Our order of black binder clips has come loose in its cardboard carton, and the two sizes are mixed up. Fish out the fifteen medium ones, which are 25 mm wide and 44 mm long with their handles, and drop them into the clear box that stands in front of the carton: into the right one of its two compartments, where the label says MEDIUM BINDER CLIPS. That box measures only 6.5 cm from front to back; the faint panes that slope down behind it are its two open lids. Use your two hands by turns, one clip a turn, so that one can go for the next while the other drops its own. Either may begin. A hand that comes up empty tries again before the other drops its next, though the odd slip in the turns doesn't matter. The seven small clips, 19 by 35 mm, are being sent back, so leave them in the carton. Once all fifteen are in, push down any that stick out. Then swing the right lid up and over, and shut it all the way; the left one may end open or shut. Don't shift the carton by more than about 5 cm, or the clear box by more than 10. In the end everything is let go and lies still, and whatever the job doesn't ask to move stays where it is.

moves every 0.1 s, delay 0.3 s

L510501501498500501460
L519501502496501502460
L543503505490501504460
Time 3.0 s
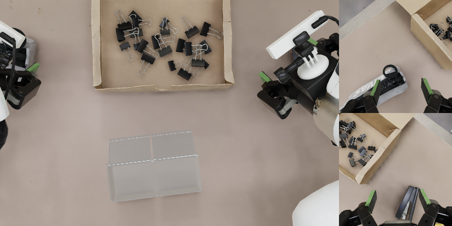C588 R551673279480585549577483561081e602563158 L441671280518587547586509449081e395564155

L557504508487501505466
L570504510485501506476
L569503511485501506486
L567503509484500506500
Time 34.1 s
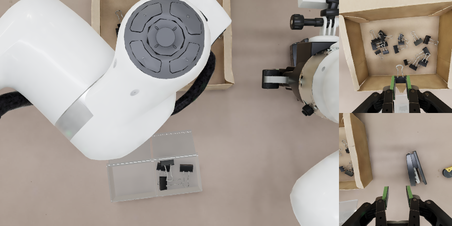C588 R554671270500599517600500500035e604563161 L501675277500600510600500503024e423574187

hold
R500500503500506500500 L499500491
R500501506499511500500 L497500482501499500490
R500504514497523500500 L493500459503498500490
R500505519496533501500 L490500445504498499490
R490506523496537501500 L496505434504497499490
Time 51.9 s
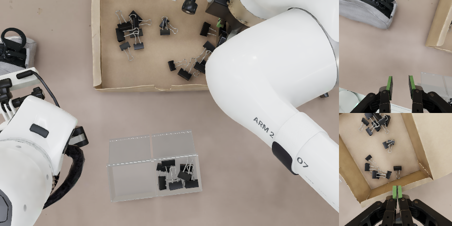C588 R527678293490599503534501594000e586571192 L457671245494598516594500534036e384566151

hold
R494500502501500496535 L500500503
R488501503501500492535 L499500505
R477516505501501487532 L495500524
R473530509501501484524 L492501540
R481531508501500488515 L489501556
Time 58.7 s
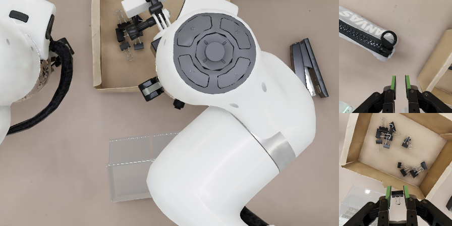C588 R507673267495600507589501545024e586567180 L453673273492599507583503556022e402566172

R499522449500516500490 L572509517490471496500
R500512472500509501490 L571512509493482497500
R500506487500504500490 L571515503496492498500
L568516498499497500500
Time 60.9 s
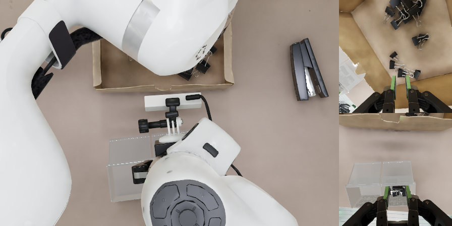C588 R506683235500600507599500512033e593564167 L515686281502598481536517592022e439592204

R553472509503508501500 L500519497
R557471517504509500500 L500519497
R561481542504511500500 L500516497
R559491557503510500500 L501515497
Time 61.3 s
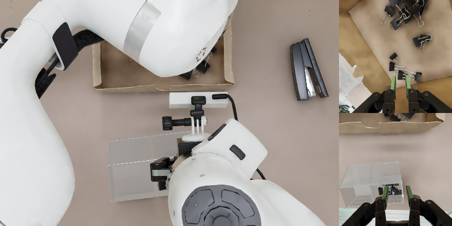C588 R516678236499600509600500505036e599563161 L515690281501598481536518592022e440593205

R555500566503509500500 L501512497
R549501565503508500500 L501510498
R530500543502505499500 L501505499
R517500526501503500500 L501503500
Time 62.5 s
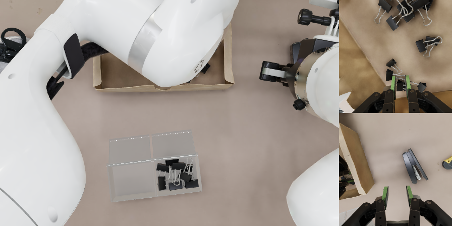C588 R554671271503598518598500482036e604563161 L515699279502598481536517592022e441594205

L499499499499501500478
L500499499499501500478
L500498500500500500480
L500497501500500500486
L498486502501503500486
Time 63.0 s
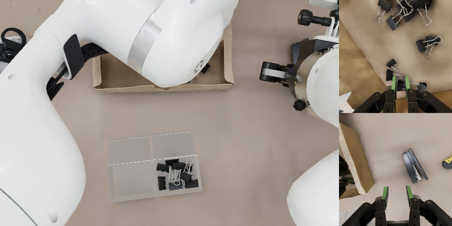C588 R554671270503598518598500482036e604563161 L515699279502598481536517592017e441594205

L496475503502506501486
L490457503507518503490
L486449501511527505490
L484455497514531504490
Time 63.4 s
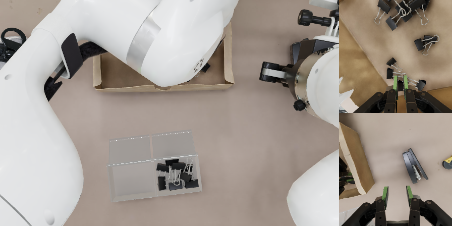C588 R554671270503598517598500482036e604563161 L515695280502598482539516591014e440592204

L482467495514532502490
L486487496510523500490
L492496496506514500490
L498501500503507501490
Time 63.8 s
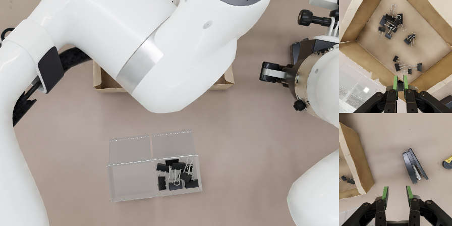C588 R554671270503598517598500482036e604563161 L511677280494600496567507574014e435584197

hold
hold
hold
hold
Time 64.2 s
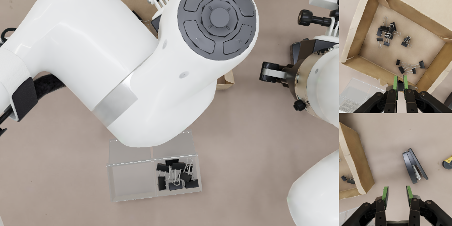C588 R554671270503598517598500482036e604563161 L508673279494599508583500556014e429577190

R500501502497497500500 L490500491501501500490
R500501504495495500500 L482500483502502500490
R490502509489490501500 L462500463506505500490
R478502512485486501500 L450501449509507500490
R454502512484486500500 L458506437510508499490
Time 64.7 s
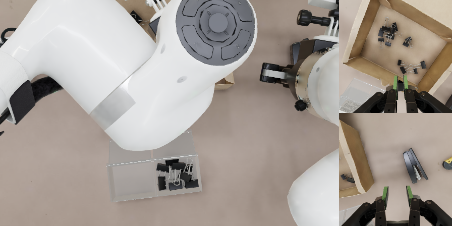C588 R554671270502599516599500485036e603563163 L505673277494599509583500555014e426576188

R439501511486488499500 L473509439511508499490
R428502504492493499500 L505516442511508500490
R430503504496498499500 L525518441510508499490
R445520500 L534515451508507499490
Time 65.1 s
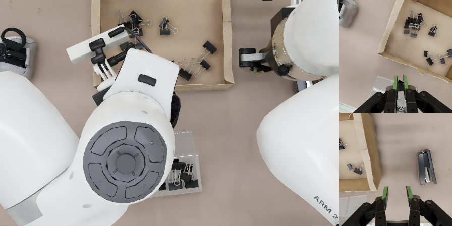C588 R545672274500600499600500501036e597564174 L490673260496598519588495547014e409566172

R456536497 L529512464507506500490
R480540500 L516506484504503500490
R492528500 L508504494
R501509500 L500500502
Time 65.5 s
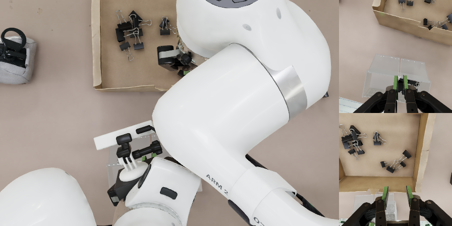C588 R515678274501600491600500508036e582571188 L498680234500594534593488534014e403564163

R501503500
hold
hold
L501500500500500500521
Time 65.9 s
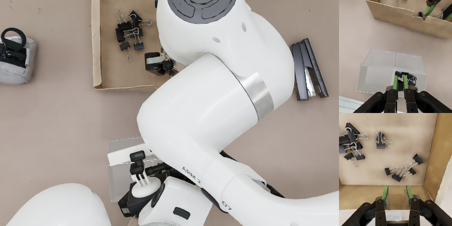C588 R512687274501600491600500508036e578574192 L500681231500593536594487533014e405565163

L501500500500500500521
L498500500500500500521
L495500500499499500519
L476495500496494501510
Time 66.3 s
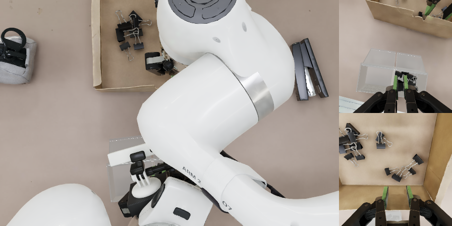C588 R512687274501600491600500508036e578574192 L500681231500593536594487533015e405565163

L458490499494490501500
R499503500 L439480498492487501500
R499506500 L431475496490485501500
R500513499 L431479507489485501500
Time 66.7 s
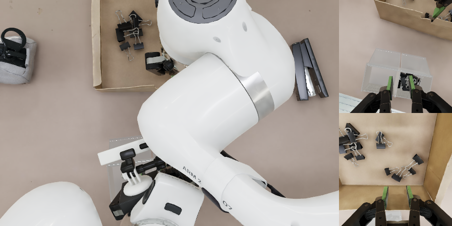C588 R512687274501600491600500508036e578574192 L497681231499594534592488536035e404564163

R500517499 L437486517490486500500
R500519499 L458498532493491500500
R499518499 L475500540496495500500
R500515499 L493500530
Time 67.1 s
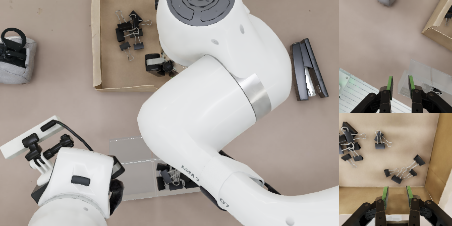C588 R512691274501600491600499507036e577575193 L467672234491598519581496559035e386565152

R500513499 L499500515
R500508500 L502499501
R499506500
R499502500
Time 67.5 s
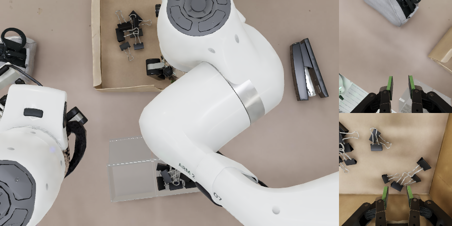C588 R512698273501600491600499507036e576576195 L458672246489599513576500565035e388565155

hold
hold
hold
hold
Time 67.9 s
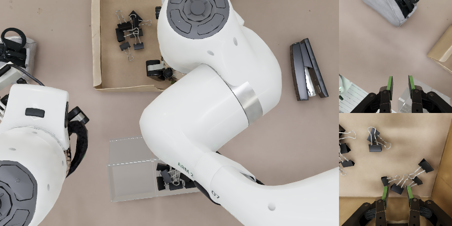C588 R512700273501600491600499507036e575577196 L458671247490599513576499564035e388565155

hold
R500501500500500501464 L499500502
R500501500500500501464 L498500505
R500500500500500500468 L493499523
R500499500500499500473 L489499540
R498487501501500500473 L486500553
R496475503502501500473 L487501553
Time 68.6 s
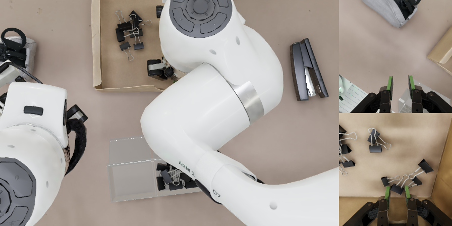C588 R512699273500600491600500507027e575577195 L457671248489599514576499565035e389565157

R490455505506502500490 L492500536
R486446505509502500490 L496500518
R482453504510503500490 L501499503
R483466504510503499490
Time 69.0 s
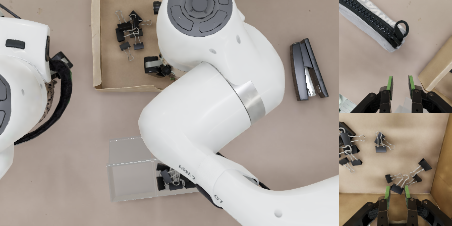C588 R510693275499600494600501507027e576575194 L451671268489598514576500565035e396564165

R488484505507502499490
R493492503505502500490
R500496502
R501497501
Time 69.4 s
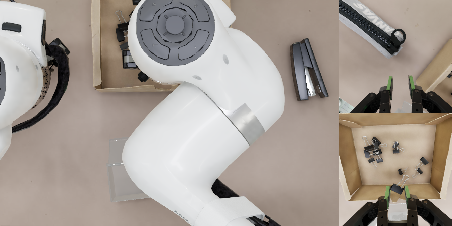C588 R502676276499600507600501504027e579572187 L451671271489598514576500565035e397565167

R502498499
R502498500
R502498500
R501498500
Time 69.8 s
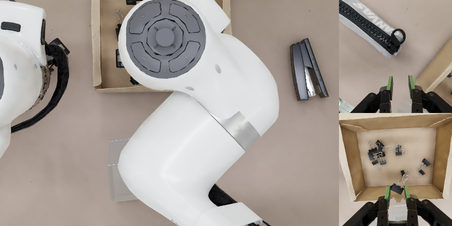C588 R501675277499599510600501503027e579572187 L451671271489599513576500565035e397565167

hold
hold
hold
hold
hold
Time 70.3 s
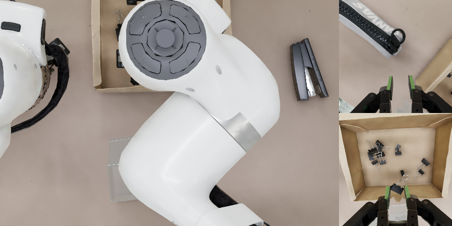C588 R501675277499599511600501502027e579571186 L451671271489599513576499565035e397565167

hold
R502500491500496500490 L500500500500501500465
R505500481500493500490 L500500500500501500465
R510500458499486500490 L500501507501494501468
R514501443499479500490 L500502514502488503478
R516506432499476501490 L510505530504477506488
R517511431499476501490 L521506540505468508500
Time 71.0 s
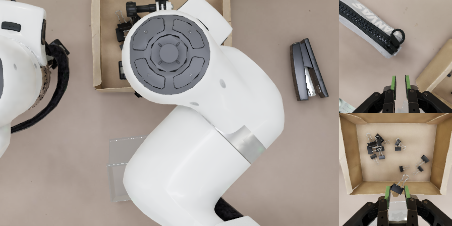C588 R502675273499599510600500507027e580570185 L451671271490599513577499564022e397565167

R517518432499476501490 L545506539504472509500
R516520433499476500490 L560505531502478507500
R513517446499481501490 L562512516501488504500
R510513459499485501490 L552521509499496502500
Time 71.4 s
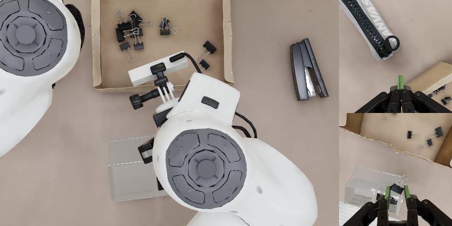C588 R509678244497600507590499544027e593564168 L457674283478597513548499588000e410568179

R504506481500492501490 L529523504
R501502493 L514516503
L502505501
hold
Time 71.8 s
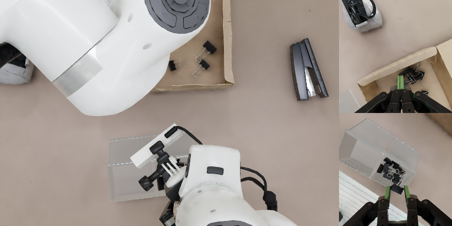C588 R514684223495600505575500566027e602563159 L481681289471595510535500594000e427578194

hold
hold
hold
hold
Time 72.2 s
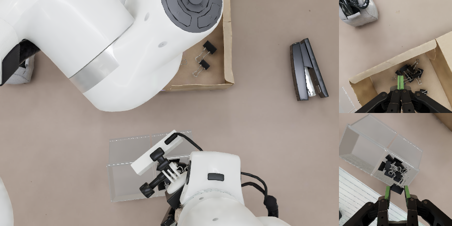C588 R514684222495600506575500567027e603563158 L483684290471595510534500594000e430580196

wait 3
R500500500500499500514 L498506500
R500500500500500500510 L496513501
R502497501500501500510 L495519502
R504494502500502500500 L495520503
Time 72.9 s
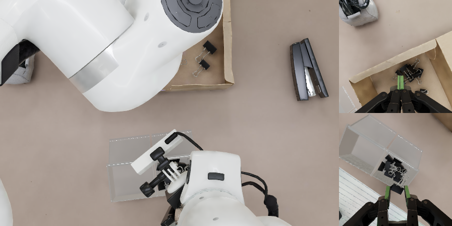C588 R514684222495600506575500567027e603563158 L483684290471595510534500594000e430580196

R522481510501512501500 L495517503
R539470518502521502500 L496515503
R559469527504527502500 L496513503
R565477529505532501500 L497511503
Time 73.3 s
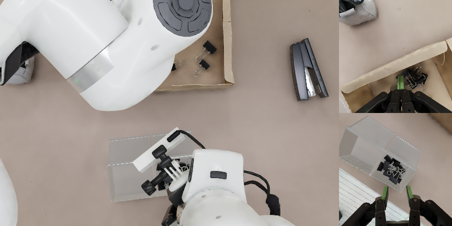C588 R515682224495600506578500563036e605563156 L481691290471595510534501594000e430581197

R564491530505532500500 L498506503
R559498528504529500500 L500503503
R539501518503519500500 L502501508
R522501511502510500500 L504501513
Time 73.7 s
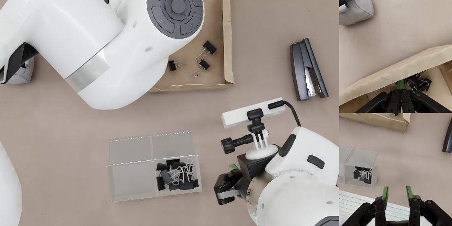C588 R535672233496599512595501531036e615565144 L479696290471595510534501594000e431582198

R506500503501504500500 L506501519
R503500501 L506500520
L505499515
L503499509
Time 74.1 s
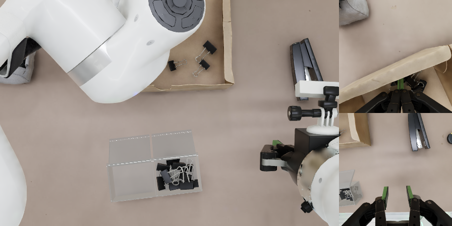C588 R553671241500599517600500501036e616567137 L480696293471595510534500594000e431583199

L504492502
L506483499
L509473497500506499500
L510469496499512498500
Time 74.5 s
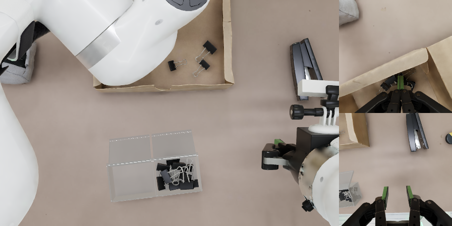C588 R553671242500599517600500500036e615567137 L482696299471595510534500594000e433587203

L506477496497524496500
L503486497496533494500
L502492498495537493500
L502491497494538493500
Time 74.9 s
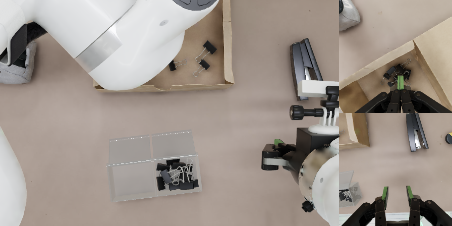C588 R553671242500599517600500500036e616567136 L485686298474596513542500591000e432584200

L504490497493537495500
L504491498493535496500
L503494499495525497500
L503496499496516498500
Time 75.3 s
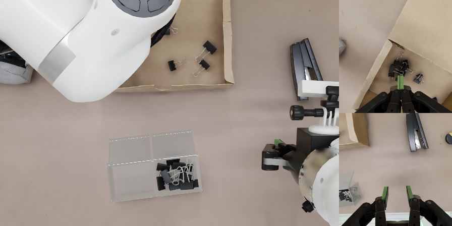C588 R553671242500599517600500500036e616567136 L487680296491598515586501551000e424578196

L501498499498507500500
hold
hold
hold
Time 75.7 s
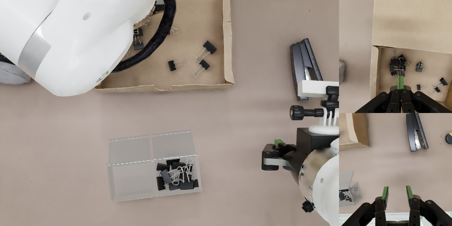C588 R553671242500599517600500500036e616567136 L487678296498599510598500520000e421577196

hold
hold
hold
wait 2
R501500503 L504502499500506499539
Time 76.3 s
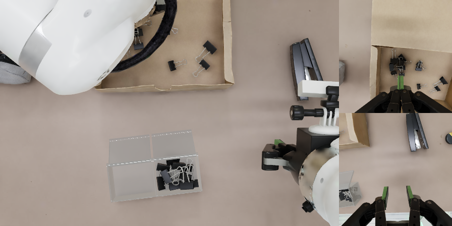C588 R553671242500599517600500500036e616567136 L488678296498599510598500520000e421577196

R502500505 L509503498501511499539
R508500523 L520507496501523498536
R512501540 L527510494501533498527
R518502558 L531511494501538497517
R519501563 L531510495501539496508
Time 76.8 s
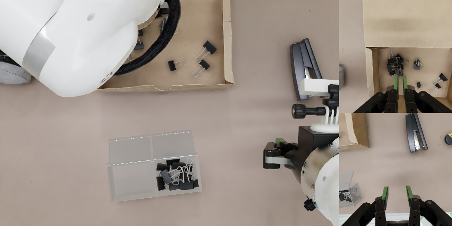C588 R554671243500598518600500500036e615567138 L491678295500599511600500506016e422577197

R515499549 L531510495500539496500
R510500533 L532511494500539496500
R502500512 L533511494499539496500
R502500504 L533509494499539496500
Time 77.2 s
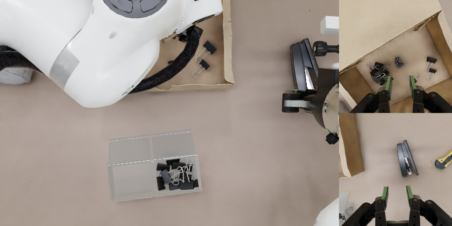C588 R561671262500598518600500499036e609564151 L501682292507599511591498458039e423579199

L530508495498537497500
L528508495498534497500
L519505497498523498500
L511502498498512498500
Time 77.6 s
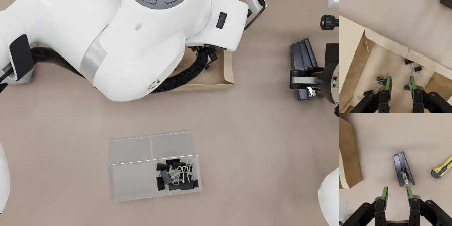C588 R564671270500598517600500500036e606563157 L516687289516599502546494411039e426585206

L503499499499505499500
L501498499
hold
hold
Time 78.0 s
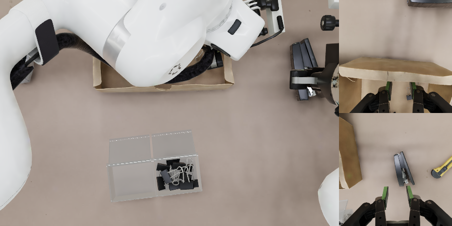C588 R564671270500599517600500500036e606563157 L523690288518598495519491402039e428591211

L501505499
L502511499
L503516499
L503517500
L502514500
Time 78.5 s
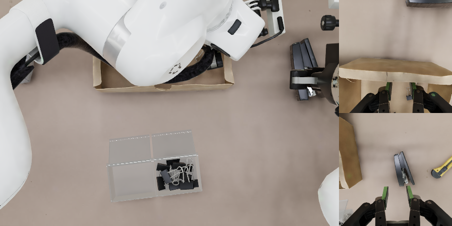C588 R564671270500599517600500500036e606563157 L523691287518598494518491402039e428591211

L502513500
L502510500
L502508500
L501504501
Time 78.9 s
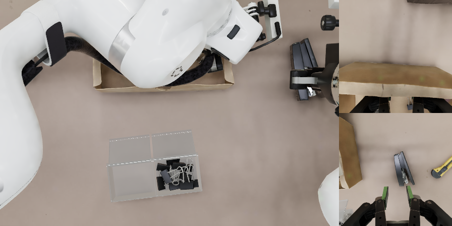C588 R564671270500599517600500500036e606563157 L524697287518598494518490402039e430593213

hold
hold
hold
hold
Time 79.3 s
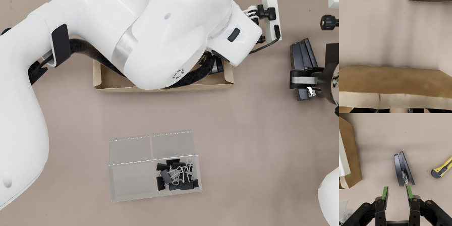C588 R564671270500599517600500500036e606563157 L525700287518598494518490402039e430594214

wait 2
L499500500500500500461
L499500500500500500461
L499499500500500500464
L500498500500500500472
L493486499501496501472
